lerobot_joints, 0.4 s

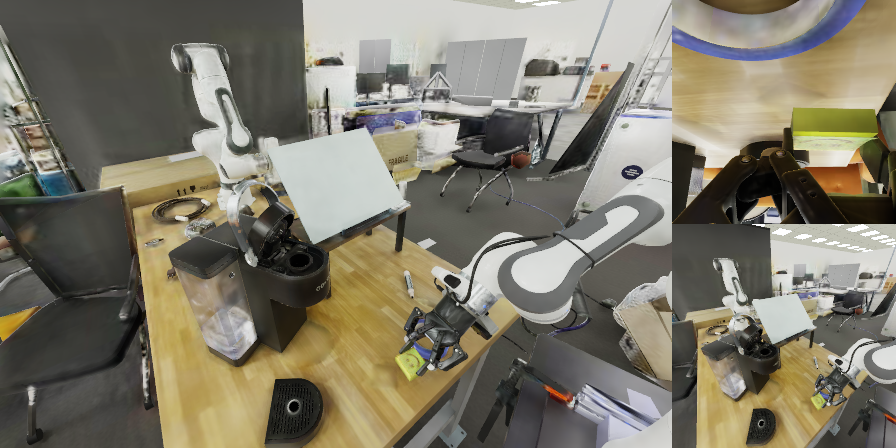R joints -100 63 50 -157 -40 171 -87, 370 34 58, 26 70 -67, -94 34 0, 52. Camera 243 395 617, 59 -63 -51, -74 -67 -3
{"j1.pos": -100.1, "j2.pos": 62.9, "j3.pos": 50.1, "j4.pos": -156.8, "j5.pos": -39.9, "j6.pos": 170.8, "j7.pos": -86.9, "grip.pos": 59}

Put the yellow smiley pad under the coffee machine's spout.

{"j1.pos": -92.0, "j2.pos": 62.9, "j3.pos": 49.0, "j4.pos": -154.7, "j5.pos": -37.8, "j6.pos": 179.6, "j7.pos": -81.2, "grip.pos": 13}
